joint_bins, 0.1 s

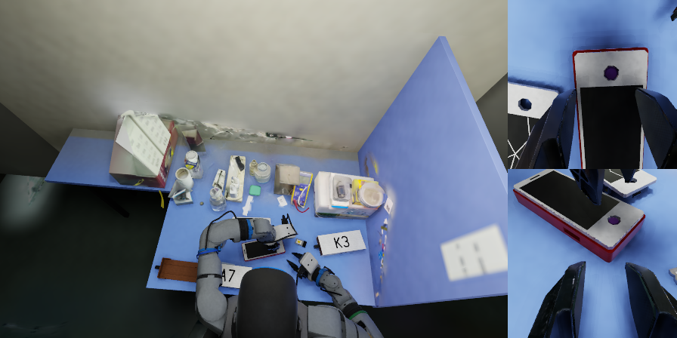R joints 8 -50 29 -12 27 -5 24, 200 -101 38, 52 73 -44, 81 -58 0, 29. L joints -88 27 -85 6 -85 63 2, 254 -36 57, 8 -29 -95, -97 -25 0, 44. Camera 6 42 1026, 50 2 -87, 8 -100 2

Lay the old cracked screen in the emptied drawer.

128 128 128 128 128 128 128 94 119 123 113 141 147 125 98 248
